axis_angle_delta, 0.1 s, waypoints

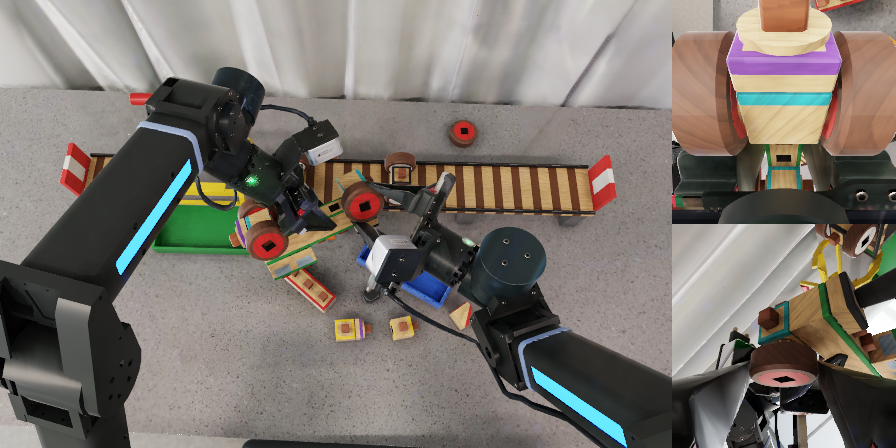R 374 -33 275, 61 77 -15, -61 35 -71, 51. L 374 22 232, -21 -67 -71, 79 31 -53, 31. Camera 150 3 845, 33 1 -94, -1 -100 -1

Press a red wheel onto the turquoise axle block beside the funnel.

right position: 0.2 0.0 -0.1; rotation: 0.69 -0.56 0.45 0.9; gripper: 1.1
left position: -0.2 -0.2 0.1; rotation: 0.30 0.82 -0.48 0.5; gripper: 0.0
